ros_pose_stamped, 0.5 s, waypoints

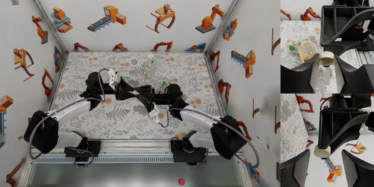R 222 -9 249, 0 100 -1, 3 1 100, 62. L 228 7 252, 0 -100 2, -100 0 4, 29. Camera -168 -19 944, 49 -1 -87, -1 -100 1
right_pose: {position: {x: 0.2215, y: -0.0089, z: 0.2495}, orientation: {x: -0.010, y: -0.712, z: -0.702, w: 0.013}}
right_gripper: {position: 0.0616}
left_pose: {position: {x: 0.2281, y: 0.0072, z: 0.2516}, orientation: {x: 0.504, y: -0.485, z: 0.495, w: 0.516}}
left_gripper: {position: 0.0287}

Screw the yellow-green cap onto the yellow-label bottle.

right_pose: {position: {x: 0.2216, y: -0.0089, z: 0.2482}, orientation: {x: -0.011, y: -0.713, z: -0.701, w: 0.013}}
right_gripper: {position: 0.0490}
left_pose: {position: {x: 0.2281, y: 0.0072, z: 0.2516}, orientation: {x: 0.503, y: -0.486, z: 0.496, w: 0.515}}
left_gripper: {position: 0.0241}
